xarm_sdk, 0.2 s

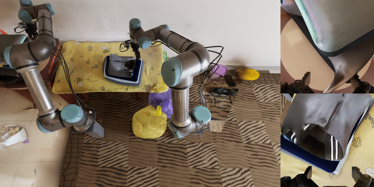R 515 19 203, 1 1 -100, 95 31 1, 88. L 649 875 212, -30 29 -91, 55 83 8, 87. Camera -277 -23 1168, 42 0 -91, 1 -100 0
right.set_servo_cartesian([515.0, 18.5, 203.2, 179.5, -0.2, 108.2])
right.set_gripper_position(850)
left.set_servo_cartesian([648.7, 875.0, 211.9, 174.7, -23.8, 148.7])
left.set_gripper_position(846)

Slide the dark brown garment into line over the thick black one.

right.set_servo_cartesian([515.0, 18.6, 203.4, 179.5, -0.2, 108.2])
right.set_gripper_position(846)
left.set_servo_cartesian([649.3, 871.4, 203.8, 174.7, -23.8, 148.5])
